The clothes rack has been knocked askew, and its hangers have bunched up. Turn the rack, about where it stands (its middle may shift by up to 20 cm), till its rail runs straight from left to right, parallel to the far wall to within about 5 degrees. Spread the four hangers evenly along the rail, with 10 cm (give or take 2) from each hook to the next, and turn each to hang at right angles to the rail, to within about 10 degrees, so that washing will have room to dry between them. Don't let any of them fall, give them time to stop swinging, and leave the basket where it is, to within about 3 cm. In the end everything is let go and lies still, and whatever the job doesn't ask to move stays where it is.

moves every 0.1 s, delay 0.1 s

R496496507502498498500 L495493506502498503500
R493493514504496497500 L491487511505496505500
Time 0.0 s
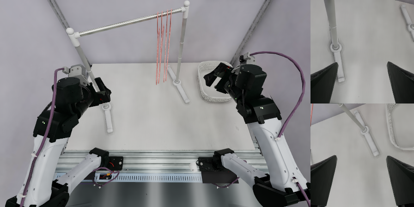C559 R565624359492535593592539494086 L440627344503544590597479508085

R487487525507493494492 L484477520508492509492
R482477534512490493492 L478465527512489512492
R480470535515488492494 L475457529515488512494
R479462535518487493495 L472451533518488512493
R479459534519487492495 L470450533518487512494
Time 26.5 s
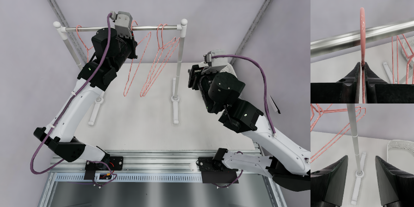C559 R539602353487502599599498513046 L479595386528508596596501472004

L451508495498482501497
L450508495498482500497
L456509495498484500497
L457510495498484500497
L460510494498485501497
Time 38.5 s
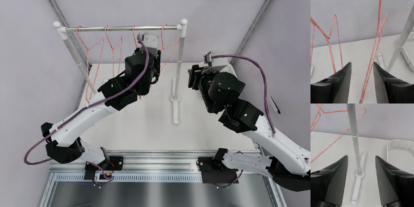C559 R539602353487502599599498513046 L498599366517511598598503483036

L523491509502509498500
L518489511503507498500
L515489512503506498500
L514489512503505498500
L515489512503505499500
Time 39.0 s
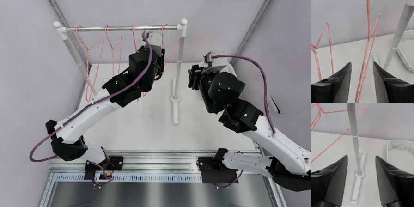C559 R539602353487502599599498513046 L502600368521512597598502478036

L515489512503505499500
L514490509503505499500
L512490506503505499500
L511489504503505499500
L511489503503504499500
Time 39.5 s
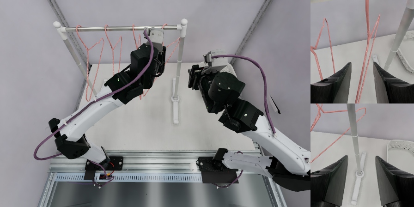C559 R539602353487502599599498513046 L503600371522512597597502478036

L510489503503504498500
L510489503503504499500
L509491503503503499500
L507494502502502499500
L503497501
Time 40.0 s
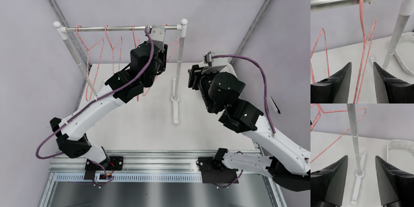C559 R539602353487502599599498513046 L505598372525510596597502475036

hold
hold
hold
hold
hold
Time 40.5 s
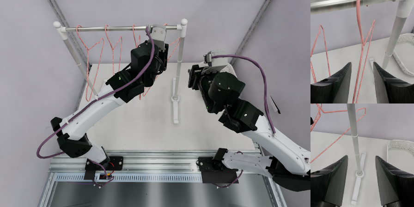C559 R539602353487502599599498513046 L506598372526509596597502474036

hold
hold
hold
hold
hold
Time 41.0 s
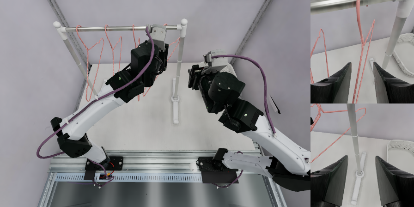C559 R539602353487502599599498513046 L506598372526509596597502474036

hold
hold
hold
hold
hold
